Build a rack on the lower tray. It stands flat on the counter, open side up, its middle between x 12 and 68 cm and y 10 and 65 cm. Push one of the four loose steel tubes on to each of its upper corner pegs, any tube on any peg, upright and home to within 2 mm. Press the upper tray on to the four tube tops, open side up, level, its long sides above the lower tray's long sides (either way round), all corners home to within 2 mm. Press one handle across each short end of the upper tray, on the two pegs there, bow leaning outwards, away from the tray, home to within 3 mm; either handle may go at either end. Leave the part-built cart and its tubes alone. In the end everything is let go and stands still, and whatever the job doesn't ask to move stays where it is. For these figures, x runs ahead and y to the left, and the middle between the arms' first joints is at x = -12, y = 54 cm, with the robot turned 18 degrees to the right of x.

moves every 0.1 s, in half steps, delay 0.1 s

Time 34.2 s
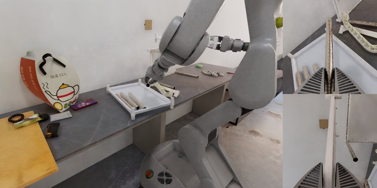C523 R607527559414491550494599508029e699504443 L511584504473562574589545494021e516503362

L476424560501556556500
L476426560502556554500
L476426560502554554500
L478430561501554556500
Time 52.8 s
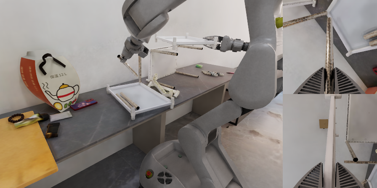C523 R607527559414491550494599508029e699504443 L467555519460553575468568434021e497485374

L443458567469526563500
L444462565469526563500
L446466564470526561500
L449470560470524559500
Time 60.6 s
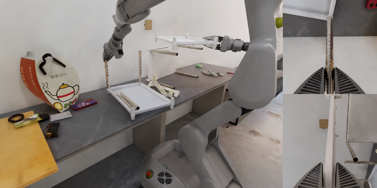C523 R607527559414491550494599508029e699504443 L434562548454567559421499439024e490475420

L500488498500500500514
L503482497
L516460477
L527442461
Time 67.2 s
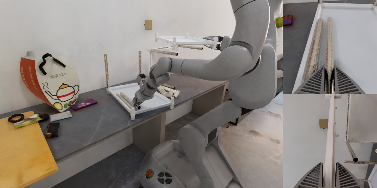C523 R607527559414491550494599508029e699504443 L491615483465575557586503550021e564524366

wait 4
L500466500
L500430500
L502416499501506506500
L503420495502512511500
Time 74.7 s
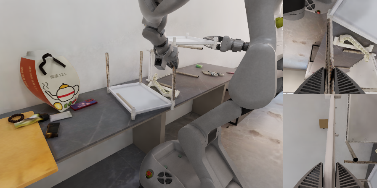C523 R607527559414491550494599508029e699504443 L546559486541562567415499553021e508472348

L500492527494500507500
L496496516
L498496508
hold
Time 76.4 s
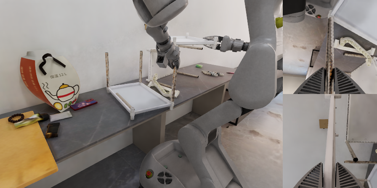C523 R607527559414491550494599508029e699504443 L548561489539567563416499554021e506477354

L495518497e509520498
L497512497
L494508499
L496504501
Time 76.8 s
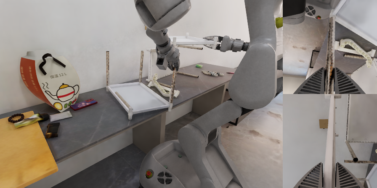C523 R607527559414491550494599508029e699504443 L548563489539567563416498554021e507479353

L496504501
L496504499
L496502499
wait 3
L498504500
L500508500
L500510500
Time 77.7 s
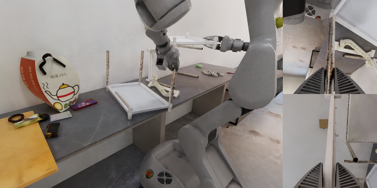C523 R607527559414491550494599508029e699504443 L547563489539567563416499554021e507479353

L498512501
L498508501
L496504501
L494504501
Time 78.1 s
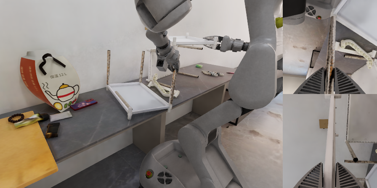C523 R607527559414491550494599508029e699504443 L548564489540567563416499554021e507480353

L494504501
L494504501
L494504501
L494504501
L494502501
L494502499
L494504499
L496504501
L496502501
L494502501
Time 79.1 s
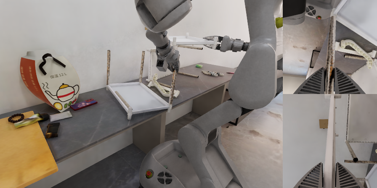C523 R607527559414491550494599508029e699504443 L548565489540567563416499554021e507480353

L494506501498498501500
L494510501
L494512499
L494514499
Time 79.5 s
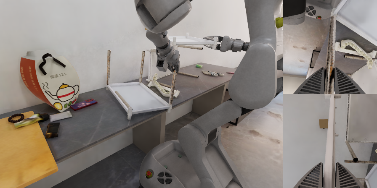C523 R607527559414491550494599508029e699504443 L548565489540567563416499554021e507480354

L492514498
L490512498
L491512496
L489512495
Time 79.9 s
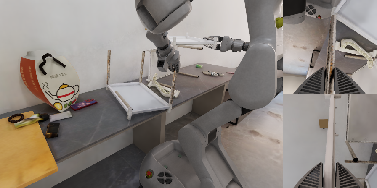C523 R607527559414491550494599508029e699504443 L549565490540566563416499554021e507481354

L489512495
L489512495
L489512495
L491512496
L491512496
L489512495
L489512495
L489512495
L489512495
L494506499500500502519
L498498501500500500519
L497490497500500500514
L497484493
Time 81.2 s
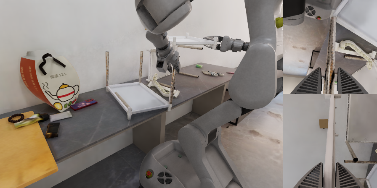C523 R607527559414491550494599508029e699504443 L547565489539567563416499554038e507480353

L492464472
L486444454
L492454447496498489500e535470447
L500468447492494480500e542496450
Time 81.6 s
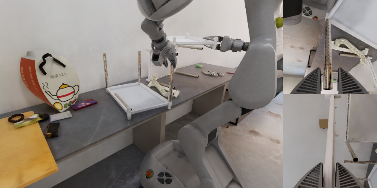C523 R607527559414491550494599508029e699504443 L541556485538567564415497553039e509473348

L485482466489480467500
L478496479488472456500
L468506495486464447500
L464510504484458443500
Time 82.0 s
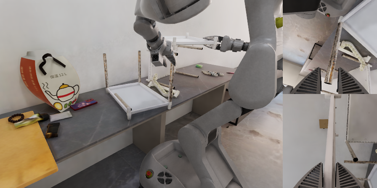C523 R607527559414491550494599508029e699504443 L538554478545561565411523539039e515476342

L461514507483456441500
L461514509483458441500e512542511
L461514509483458441500e512540511
L459514507483456441500
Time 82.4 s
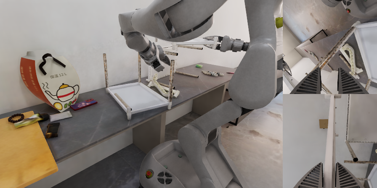C523 R607527559414491550494599508029e699504443 L532557479548550572423563508039e519485343

L462514506483456439500
L463514508485458439500
L461514507485458441500e503512507
L463516508483458441500e493494503
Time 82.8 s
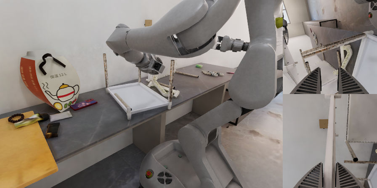C523 R607527559414491550494599508029e699504443 L526560480544538581459589480039e523494345

L454526502481458442500
L457526500481458442500
L458524503481456440500
L461526501481456440500
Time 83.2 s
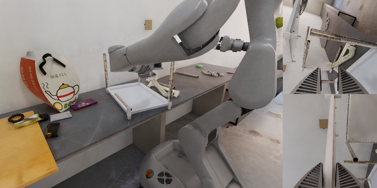C523 R607527559414491550494599508029e699504443 L519562481533532589508593464039e523494345

L459532499481456442500
L462534497480454444500
L464536496482452446500
L466540494483448449500
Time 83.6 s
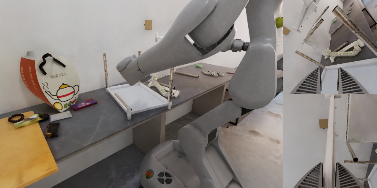C523 R607527559414491550494599508029e699504443 L510566482517533593556575464039e528494342

L463544493483444451500
L465546492482442453500
L463548489482440455500
L459548491483438457500
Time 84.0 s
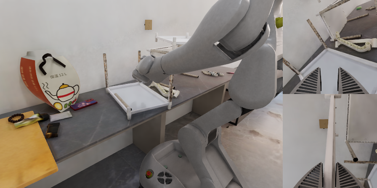C523 R607527559414491550494599508029e699504443 L502575481493542590587547485039e539496337

L459550491483436459495
L461550491483436459495
L459544492483436459500
L460542497483438459500
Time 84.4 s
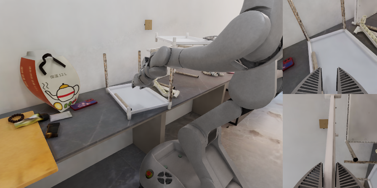C523 R607527559414491550494599508029e699504443 L493586478469559575595521523034e551505341

L465542502487446466500
L470540505490454471500
L486546507496474483500
L497550512500490492500
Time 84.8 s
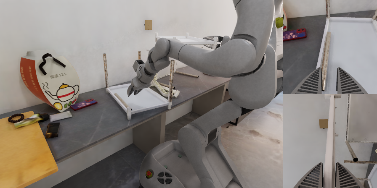C523 R607527559414491550494599508029e699504443 L486596477461573555585505553034e558518355

L501532506
L497504505
L497494505
L497494505
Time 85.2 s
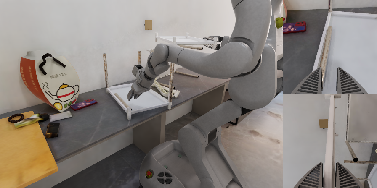C523 R607527559414491550494599508029e699504443 L486602477461575554583503555034e559520359

L497494505
L497494505
L497496503
L499496504
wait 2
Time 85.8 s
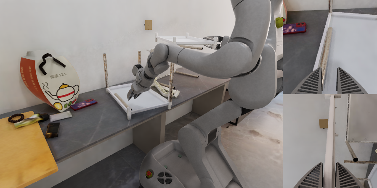C523 R607527559414491550494599508029e699504443 L485601478461574554583503555034e558520359

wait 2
L483518502500504500500
L469538503500510500500
L475544500500508500500
L488542499
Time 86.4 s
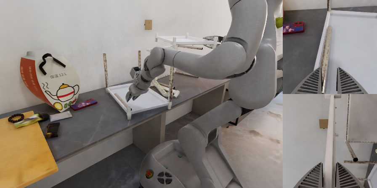C523 R607527559414491550494599508029e699504443 L482606478463574556585503552034e555520359

L503534503
L509526504
L511522507
L512526503
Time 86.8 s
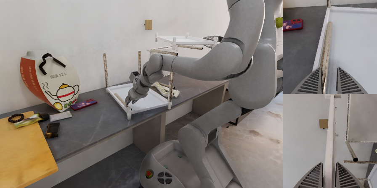C523 R607527559414491550494599508029e699504443 L482611479463574557586503552034e554521360

L513524499499500498494
L513518495497500497494
L502504499498500500488
L502504499500500500488
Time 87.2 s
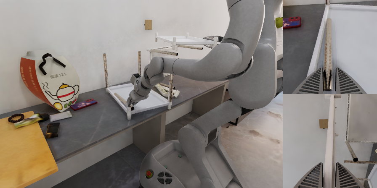C523 R607527559414491550494599508029e699504443 L483614480463574556586503552026e554521361

L501504496500500498488
L501504496500500498489
L501504496498500500494
L501502496498498500494
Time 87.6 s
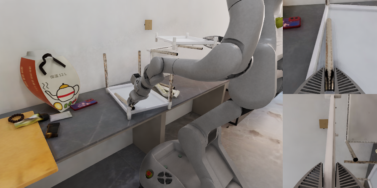C523 R607527559414491550494599508029e699504443 L484614480463574556586503552019e554521361

L501502496498498500494
L502502499500500498504
hold
hold
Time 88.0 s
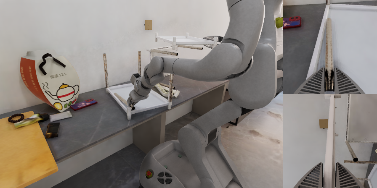C523 R607527559414491550494599508029e699504443 L483614480463574556585503552019e554521361

hold
hold
L502466500
L500432500
L498410500498506508500
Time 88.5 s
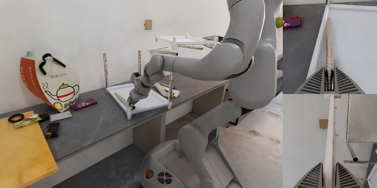C523 R607527559414491550494599508029e699504443 L484610479464575556585502552019e554521360

L499412496496512516500
L496418483493526529500
L497422477489538540500
L500426473486548550500
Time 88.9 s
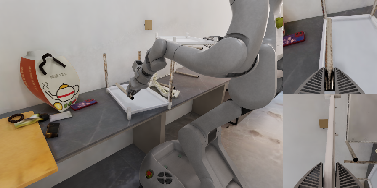C523 R607527559414491550494599508029e699504443 L483594477460572557590516541019e551515353

L504426474485554554500
L508430473485556556500
L506428473485556556500
L513432472483556554500
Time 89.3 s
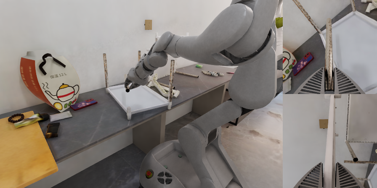C523 R607527559414491550494599508029e699504443 L482580470456562565585553506019e541497337

L517434473483556554500
L522436474483556554500
L525444471482554551500
L526454469482552551500
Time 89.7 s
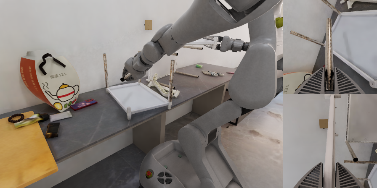C523 R607527559414491550494599508029e699504443 L480565464458553574553580473019e534475328

L526462467482552551500
L524470467480550553500
L523476464480548553500
L520482466481546555500
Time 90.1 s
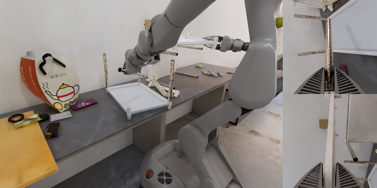C523 R607527559414491550494599508029e699504443 L480556457465547581504587451019e532459325

L517488463481544555500
L512490464481542557500
L511492463481542557500e533488483
L509490463483542558500e539498482
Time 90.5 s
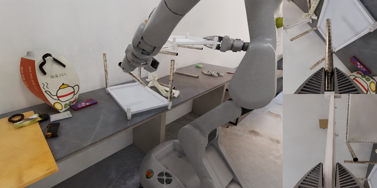C523 R607527559414491550494599508029e699504443 L481552451471544585453570447019e535452323

L500486465484540560500
L500486465484540560500
L499484467484540560500
L499488467484538558500e536506486
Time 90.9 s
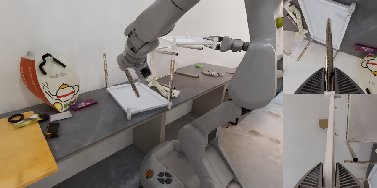C523 R607527559414491550494599508029e699504443 L480549444478544587415535461019e540450320

L501488467485536556500e542516485
L493496478490524543500
L493508486493518529500
L499528494497510514500
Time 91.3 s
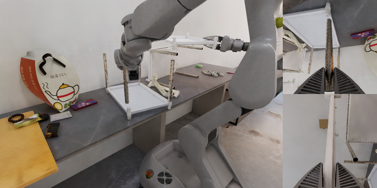C523 R607527559414491550494599508029e699504443 L480548438482545587402500480019e545452319

L502538500e499538504
L501522504e504530501
L497502505
hold
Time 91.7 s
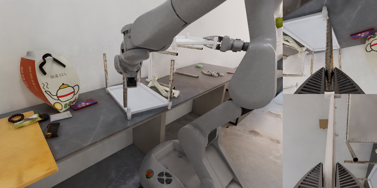C523 R607527559414491550494599508029e699504443 L480552438482545588402496482019e544456319

L502504499
L502506499
L502506499
hold
hold
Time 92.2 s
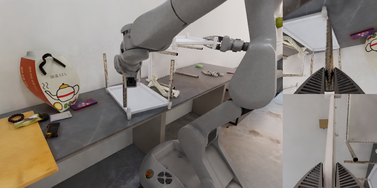C523 R607527559414491550494599508029e699504443 L480553438482545588402496482019e545457319

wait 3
L510502500
L520504503
L524504503
L521502505
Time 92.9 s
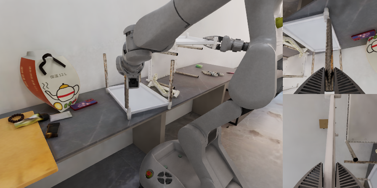C523 R607527559414491550494599508029e699504443 L482554438483546587402496483019e545457319

L513500505
L505500505
L501502504
L499502506e504514501
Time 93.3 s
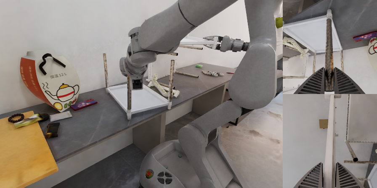C523 R607527559414491550494599508029e699504443 L485555438483546587402497483019e546457319

L497502505e504514501
L497506503
L498506501
L497504503
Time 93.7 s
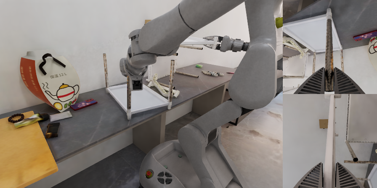C523 R607527559414491550494599508029e699504443 L485556439483545587402496482019e547459319

L499502506
L499504506
L497504505
L497502505
